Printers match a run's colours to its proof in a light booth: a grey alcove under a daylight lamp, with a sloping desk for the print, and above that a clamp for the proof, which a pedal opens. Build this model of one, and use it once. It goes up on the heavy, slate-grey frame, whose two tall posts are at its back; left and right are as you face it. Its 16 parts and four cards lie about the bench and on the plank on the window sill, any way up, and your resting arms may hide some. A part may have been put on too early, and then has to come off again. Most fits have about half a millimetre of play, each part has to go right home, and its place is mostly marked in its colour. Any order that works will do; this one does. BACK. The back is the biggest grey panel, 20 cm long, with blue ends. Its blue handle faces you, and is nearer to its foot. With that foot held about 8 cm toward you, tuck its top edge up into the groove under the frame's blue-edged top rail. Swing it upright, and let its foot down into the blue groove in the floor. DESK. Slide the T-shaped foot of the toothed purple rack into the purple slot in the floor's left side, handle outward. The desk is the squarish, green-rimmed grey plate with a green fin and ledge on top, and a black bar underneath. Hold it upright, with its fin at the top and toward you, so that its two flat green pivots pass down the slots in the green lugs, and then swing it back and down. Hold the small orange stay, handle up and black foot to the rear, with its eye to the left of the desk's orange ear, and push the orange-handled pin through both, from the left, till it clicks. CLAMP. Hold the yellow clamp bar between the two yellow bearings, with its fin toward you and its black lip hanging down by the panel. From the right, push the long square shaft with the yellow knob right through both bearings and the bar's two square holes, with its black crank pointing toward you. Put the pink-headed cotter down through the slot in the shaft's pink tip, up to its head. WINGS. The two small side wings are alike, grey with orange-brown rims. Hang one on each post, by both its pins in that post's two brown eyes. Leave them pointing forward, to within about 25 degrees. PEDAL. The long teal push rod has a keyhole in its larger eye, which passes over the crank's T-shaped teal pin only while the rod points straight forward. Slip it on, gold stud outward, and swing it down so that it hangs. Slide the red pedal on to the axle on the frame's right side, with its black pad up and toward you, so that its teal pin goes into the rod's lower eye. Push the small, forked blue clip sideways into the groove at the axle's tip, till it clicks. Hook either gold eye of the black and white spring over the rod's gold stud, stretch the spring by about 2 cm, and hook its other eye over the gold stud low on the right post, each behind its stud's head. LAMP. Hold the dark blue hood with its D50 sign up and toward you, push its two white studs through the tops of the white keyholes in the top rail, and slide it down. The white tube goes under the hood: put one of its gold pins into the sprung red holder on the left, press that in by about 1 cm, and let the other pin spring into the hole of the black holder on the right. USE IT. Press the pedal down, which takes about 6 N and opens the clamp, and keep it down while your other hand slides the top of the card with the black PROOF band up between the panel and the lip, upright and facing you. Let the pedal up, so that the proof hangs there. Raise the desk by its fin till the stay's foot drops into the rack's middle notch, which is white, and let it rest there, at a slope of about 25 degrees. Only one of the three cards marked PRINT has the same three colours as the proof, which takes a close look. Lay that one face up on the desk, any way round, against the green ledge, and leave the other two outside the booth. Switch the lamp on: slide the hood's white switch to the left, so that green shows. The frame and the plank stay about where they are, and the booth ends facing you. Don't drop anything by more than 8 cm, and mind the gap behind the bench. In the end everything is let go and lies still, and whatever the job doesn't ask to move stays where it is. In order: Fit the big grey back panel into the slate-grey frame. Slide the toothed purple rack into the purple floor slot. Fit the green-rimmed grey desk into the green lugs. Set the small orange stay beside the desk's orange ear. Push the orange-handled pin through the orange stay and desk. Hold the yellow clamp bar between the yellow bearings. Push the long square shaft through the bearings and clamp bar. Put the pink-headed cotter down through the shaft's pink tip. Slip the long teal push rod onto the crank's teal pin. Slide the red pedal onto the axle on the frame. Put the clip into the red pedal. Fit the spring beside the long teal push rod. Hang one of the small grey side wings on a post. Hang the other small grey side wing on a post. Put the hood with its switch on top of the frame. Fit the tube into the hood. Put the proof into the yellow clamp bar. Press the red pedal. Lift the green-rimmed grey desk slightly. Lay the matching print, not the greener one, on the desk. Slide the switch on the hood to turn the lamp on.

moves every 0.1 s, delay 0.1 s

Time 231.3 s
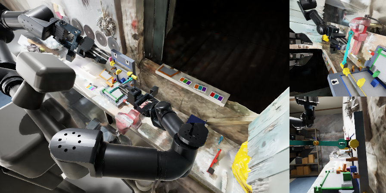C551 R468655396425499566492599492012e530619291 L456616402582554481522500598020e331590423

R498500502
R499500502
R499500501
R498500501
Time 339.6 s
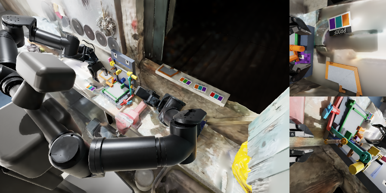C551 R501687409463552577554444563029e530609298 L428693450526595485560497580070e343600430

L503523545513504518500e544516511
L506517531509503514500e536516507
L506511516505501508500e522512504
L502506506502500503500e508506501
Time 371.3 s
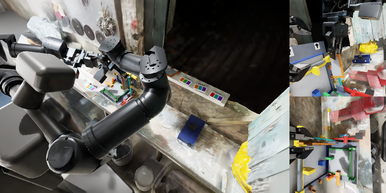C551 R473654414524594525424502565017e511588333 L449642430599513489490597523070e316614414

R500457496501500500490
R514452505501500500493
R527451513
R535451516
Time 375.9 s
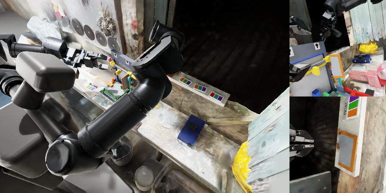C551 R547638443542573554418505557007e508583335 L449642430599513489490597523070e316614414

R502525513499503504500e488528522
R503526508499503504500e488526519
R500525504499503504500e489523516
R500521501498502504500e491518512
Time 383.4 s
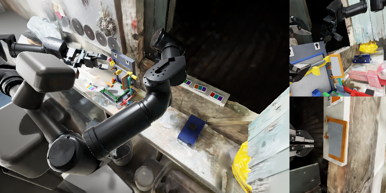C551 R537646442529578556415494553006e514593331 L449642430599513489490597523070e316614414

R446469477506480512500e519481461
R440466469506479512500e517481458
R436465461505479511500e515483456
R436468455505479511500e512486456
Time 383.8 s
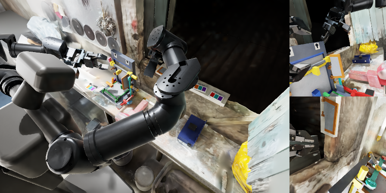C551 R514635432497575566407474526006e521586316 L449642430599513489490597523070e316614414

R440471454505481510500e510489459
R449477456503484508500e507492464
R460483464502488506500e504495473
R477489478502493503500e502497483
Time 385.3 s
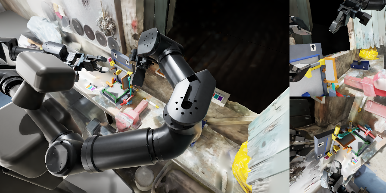C551 R487623410466568565409459496006e525581298 L451642423600505491496599510070e315618412

L505491450475496489500e495526487
L504487451475497490500e498527488
L503486456477498492500e499524490
L501486466482498493500e501519492
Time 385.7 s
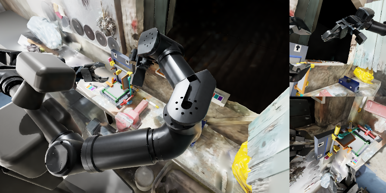C551 R487623410466568565409459496006e525581298 L452639405599489499510597477070e313627408

L500491478488499496500e501513495
L500496490495500498500e501506498
L501498498
L501499500
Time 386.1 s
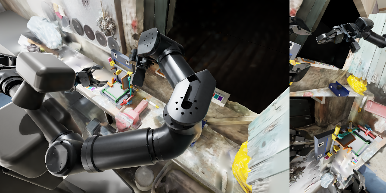C551 R487623410466568565409459496006e525581298 L453636398599484502516592464070e313632406

hold
hold
hold
L500501503498499500500e500502499
L503502508494496498500e502511496
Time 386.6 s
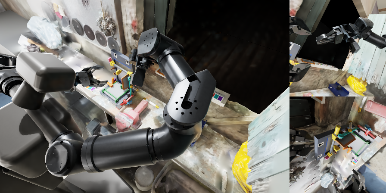C551 R487623410466568565409459496006e525581298 L453635398599484502516592463070e314634405

L507504514490492496500e507525493
L512505514486491495500e513536491
L517505508483493494500e521542491
L523505498482495493500e528543493
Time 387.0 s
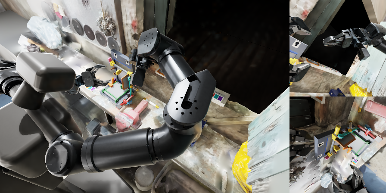C551 R487623410466568565409459496006e525581298 L456638403597480515525584451070e318643403

L527504488483498494500e534540496
L528502479485502495500e536534499
L524500478489503497500e531525500
L516499484494502498500e521515501
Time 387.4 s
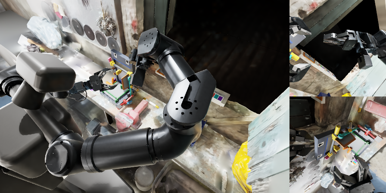C551 R487623410466568565409459496006e525581298 L466640398595478522531569435070e329657401

L507498492e510506501
L502500498
hold
hold
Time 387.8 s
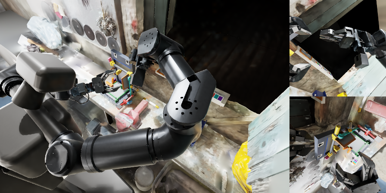C551 R487623410466568565409459496006e525581298 L469639395595478522531566432070e334661401

hold
L505503502499500500500e505502502
L516509503496500501500e517506505
L532516502493501502500e534511510
L547521497492503504500e550511515
L558522490493504505500e562507520
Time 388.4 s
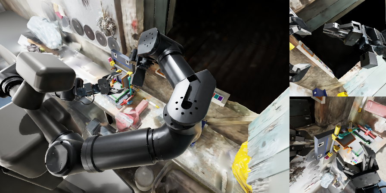C551 R487623410466568565409459496006e525581298 L478645396596483523529561426070e343663404

L562520482496505506500e569499522
L561518477499507507500e569491522
L553515477502507508500e562484519
L541511482504505507500e549483515
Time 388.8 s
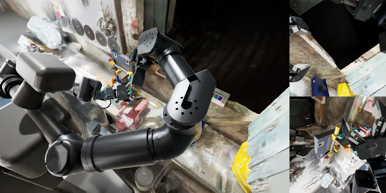C551 R487623410466568565409459496006e525581298 L501655389598494517517558420071e367663411

L525504488504503504500e531487509
L510501495503501501500e513494504
L502500499
hold
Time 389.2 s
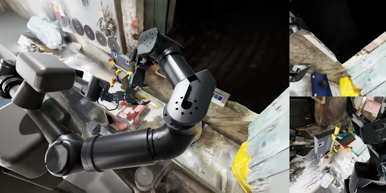C551 R487623410466568565409459496006e525581298 L510657385599499513511562422071e379659415

hold
hold
L504502502502500501500e505498501
L513509506509498505500e517491504
L525515514518495509500e533482506
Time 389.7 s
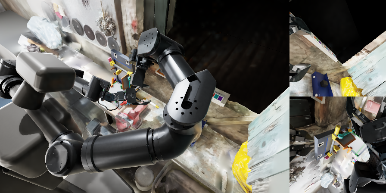C551 R487623410466568565409459496006e525581298 L511659386599500514510565424071e382657415

L533512523526493511500e546472508
L535504535533490512500e553461507
L534489545537487511500e554453504
L529472550539486508500e550450500
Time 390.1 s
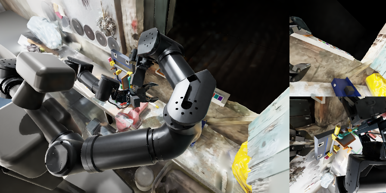C551 R487623410466568565409459496006e525581298 L523664398595509529505589456071e398646417

L522459549536486504500e541452497
L514458540529487502500e531460496
L508468524519492501500e519474496
L504484508508497500500e508488498
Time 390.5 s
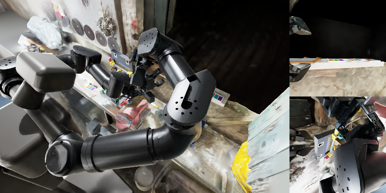C551 R487623410466568565409459496006e525581298 L530650416588498548503600499071e413630417

L501497502
hold
hold
hold
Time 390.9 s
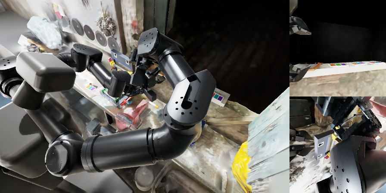C551 R487623410466568565409459496006e525581298 L531648417587495549503600504071e414629416

L489518495e494512500
L468548483e483534498
L461560477e479542497
L476541484498501503500e487525497
L493512494
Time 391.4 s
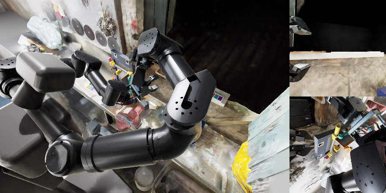C551 R487623410466568565409459496006e525581298 L521662411587495549503600504071e410638415

hold
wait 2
L506500504e503499498
L521500512e510495495
L533498519e516492492
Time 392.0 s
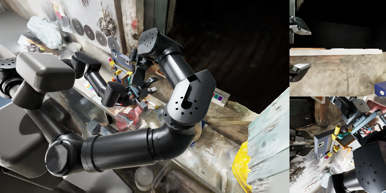C551 R487623410466568565409459496006e525581298 L522664412587496549503600504071e410639415

L529495517e515492492
L514496509e508496496
L504498503
hold
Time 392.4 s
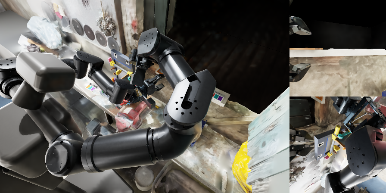C551 R487623410466568565409459496006e525581298 L531663417587496549503600504071e414637413

hold
hold
L501499500500500500460
L500500500500500500460
L500500500500500500460
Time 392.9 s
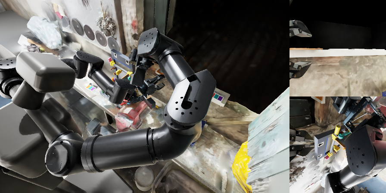C551 R487623410466568565409459496006e525581298 L531663417587496549503600504051e414637413

L500500500500500500477
L500500500500500500489
hold
hold
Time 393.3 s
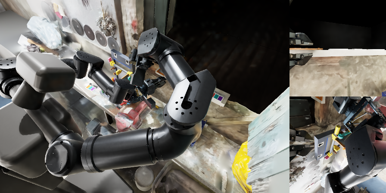C551 R487623410466568565409459496006e525581298 L531663417587496549503600504020e414637413

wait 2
L503500501
L505500503
L505499503
L505499503
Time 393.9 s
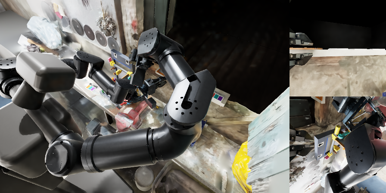C551 R487623410466568565409459496006e525581298 L532663417587496549503600504020e415636412

L505499502
L504499502
L503499502
L503499502
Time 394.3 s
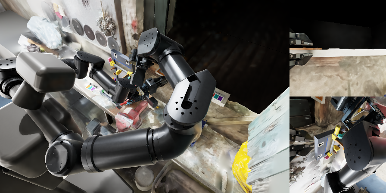C551 R487623410466568565409459496006e525581298 L534663418587496549503600504020e416636412

L503499501
L503499501e500506497
L503499501e499506497
L502503502
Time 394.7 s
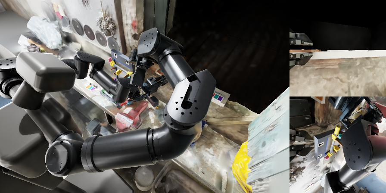C551 R487623410466568565409459496006e525581298 L535662419587495549503600505020e416636411

L503502502
L503501501
L503501501
L502500501
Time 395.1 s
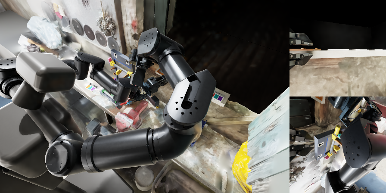C551 R487623410466568565409459496006e525581298 L536662420587496549503600504020e416637411

L502500501
L502500500500500499480
L501500500501500499480
L500500500500500500489
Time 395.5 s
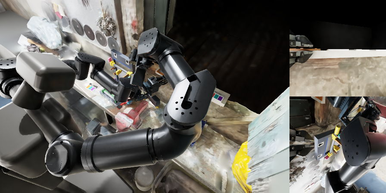C551 R487623410466568565409459496006e525581298 L537662420587495549503600504008e417637410

hold
Le498505499
Le498505499
L499503500
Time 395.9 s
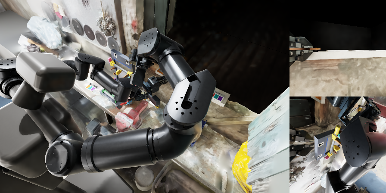C551 R487623410466568565409459496006e525581298 L537662420587495549503600505005e417637410

hold
hold
hold
hold
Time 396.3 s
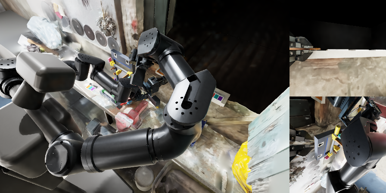C551 R487623410466568565409459496006e525581298 L537662420587495549503600504005e416638410

hold
L500487500
L500474500
L502476500
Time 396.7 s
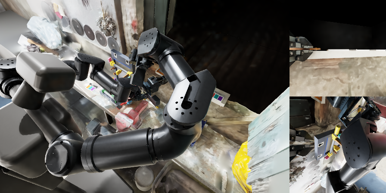C551 R487623410466568565409459496006e525581298 L537660420587496550502600504005e416637410

L502489500
hold
hold
L501499492498502500496e499504499
L503496473493506499496e495514497
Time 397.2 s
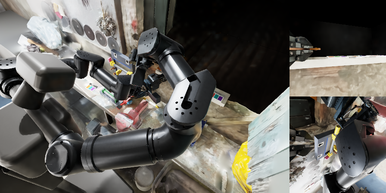C551 R487623410466568565409459496006e525581298 L537656420587496549503600504005e416636411

L503490454487510497496e491526493
L500483451484511496496e488532491
L495479463485508496496e487530491
L494483480490504497496e490521493
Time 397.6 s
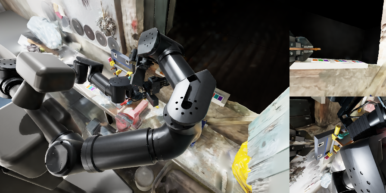C551 R487623410466568565409459496006e525581298 L538650404593499538506599488005e413644409

L496493492496502499496e495510496
L498500499
hold
hold
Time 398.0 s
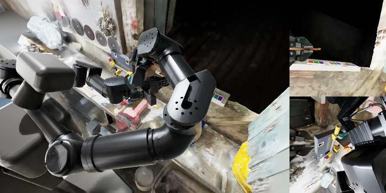C551 R487623410466568565409459496006e525581298 L537647401594500535507598482005e411648408

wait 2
L499499498e498502500
L496498495501504500496e492503504
L491497491504509500496e482506510
L483497488507512501496e473508514
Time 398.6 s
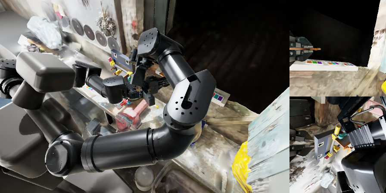C551 R487623410466568565409459496006e525581298 L536646399595499531506598484005e408649409

L476500482510514503496e466509516
L468503476514516504496e460508517
L459508474517517506496e454507517
L451515473521516509496e449505516
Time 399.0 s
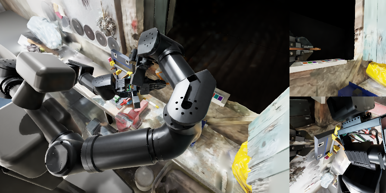C551 R487623410466568565409459496006e525581298 L525645390600500509500600501005e394652415

L446520474524514511496e448502513
L443525477525512512496e448499511
L442528483526510513496e449497508
L444529489527507513496e453494505
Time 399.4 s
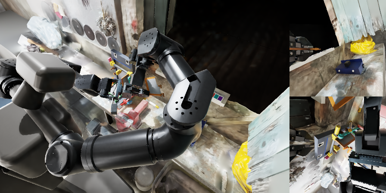C551 R487623410466568565409459496006e525581298 L503654379598517492488592538005e374652421

L450525495525504511496e459493503
L458521499521503509496e466492502
L468515501515502507496e474493501
L481509502509500504496e485496500
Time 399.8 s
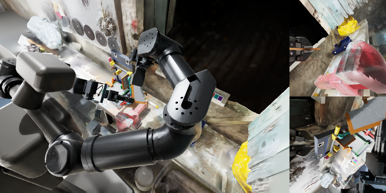C551 R487623410466568565409459496006e525581298 L484664378594534495478571567005e359650422

L492503501503500501496e494498500
L498501499
hold
hold
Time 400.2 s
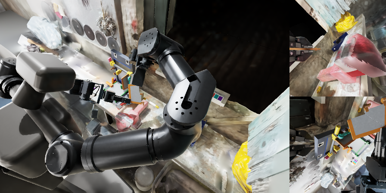C551 R487623410466568565409459496006e525581298 L481665378593536497477567571005e355648422

hold
L498498505502498500496e499497501
L492491520507493499496e493490505
L484479540513486496496e486480509
L474466553516480493496e479472510
L464454556516477491496e474468509
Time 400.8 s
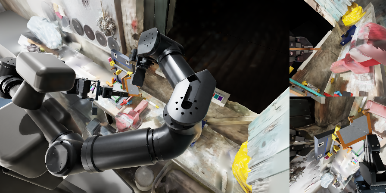C551 R487623410466568565409459496006e525581298 L476659390594532516468558575005e351643424

L455445552514477488496e471466506
L451442544510478486496e471467503
L452448534506481487496e473472499
L460458522504486489496e478479497
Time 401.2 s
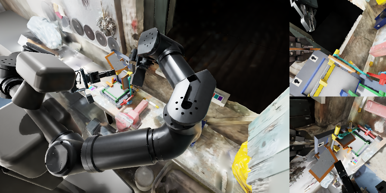C551 R487623410466568565409459496006e525581298 L458637410586510550453552571005e341632426

L474474513502491493496e486487498
L490490505500497498496e495494499
L498497501
hold
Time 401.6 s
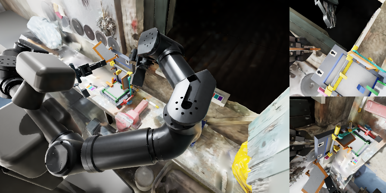C551 R487623410466568565409459496006e525581298 L449629415581503559450555567005e336627425

hold
hold
L499509503502499504496e499499500
L494534510506497514496e493495498
L483564521510494526496e485491494
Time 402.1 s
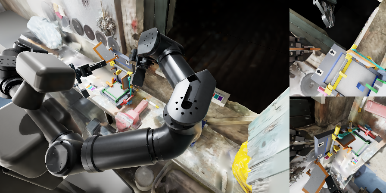C551 R487623410466568565409459496006e525581298 L448632415580505559447551568005e334626425

L470584529512492533496e479488491
L458586531511492535496e478488490
L455574526509494531496e480490490
L466547518505496520496e487493492
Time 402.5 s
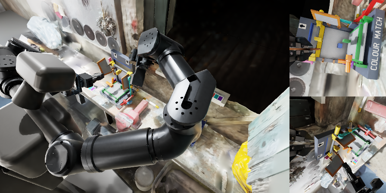C551 R487623410466568565409459496006e525581298 L436663425567529568427511567005e328622422

L485519509502498508496e495498497
L497504503
hold
hold
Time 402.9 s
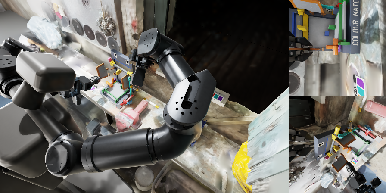C551 R487623410466568565409459496006e525581298 L430671428561535571424500565005e325620420

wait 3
L504501505e504501503
L512502514e510501506
L515501517e511501507
L509498510e506501504
L503498503
